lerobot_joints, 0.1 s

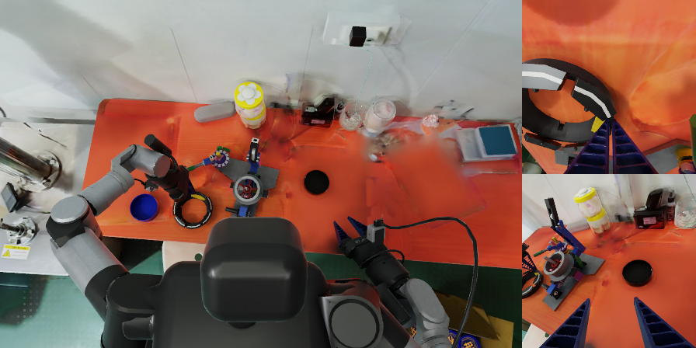R joints 66 -54 -16 -139 28 -17 -4, 226 -279 214, 82 42 -39, 32 -90 -29, 50. L joints -56 58 -67 -78 94 61 -27, 372 204 33, -8 -25 -96, 100 0 -8, 5. Camera 41 -34 1244, 31 0 -95, -1 -100 0
{"right_j1.pos": 66.2, "right_j2.pos": -53.8, "right_j3.pos": -15.9, "right_j4.pos": -138.7, "right_j5.pos": 28.0, "right_j6.pos": -17.2, "right_j7.pos": -3.9, "right_grip.pos": 48, "left_j1.pos": -56.3, "left_j2.pos": 58.0, "left_j3.pos": -67.2, "left_j4.pos": -78.3, "left_j5.pos": 94.5, "left_j6.pos": 61.1, "left_j7.pos": -27.1, "left_grip.pos": 5}

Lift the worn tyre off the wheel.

{"right_j1.pos": 66.2, "right_j2.pos": -53.8, "right_j3.pos": -15.9, "right_j4.pos": -138.7, "right_j5.pos": 28.0, "right_j6.pos": -17.2, "right_j7.pos": -3.9, "right_grip.pos": 49, "left_j1.pos": -56.3, "left_j2.pos": 58.4, "left_j3.pos": -67.2, "left_j4.pos": -78.7, "left_j5.pos": 94.6, "left_j6.pos": 61.1, "left_j7.pos": -27.2, "left_grip.pos": 0}
